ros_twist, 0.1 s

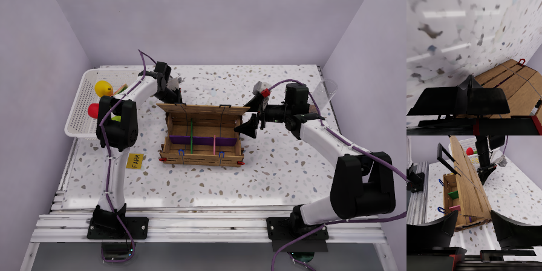R 336 -114 176, 26 93 -26, 96 -29 -5, 87. L 452 98 27, 12 -52 -85, -3 -86 52, 0. Camera -118 14 850, 50 0 -87, 0 -100 0

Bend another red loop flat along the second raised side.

right_twist: {linear: {x: 0.000, y: 0.000, z: 0.000}, angular: {x: 0.00, y: 0.00, z: 0.00}}
right_gripper: {position: 0.087}
left_twist: {linear: {x: 0.000, y: 0.038, z: 0.002}, angular: {x: 0.00, y: 0.00, z: 0.00}}
left_gripper: {position: 0.000}
